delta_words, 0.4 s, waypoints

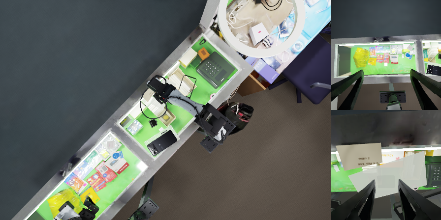R -19 1299 145, -12 99 11, 71 1 71, 51. L -365 1011 -372, -36 87 35, 71 1 71, 98. Camera 1321, 0 100 4, 100 0 0

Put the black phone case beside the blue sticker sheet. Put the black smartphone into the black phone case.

R right 1 up 36 cw 1 open 1 L right 39 down 27 away 26 tipnear 2 cw 11 tipright 2 open 1
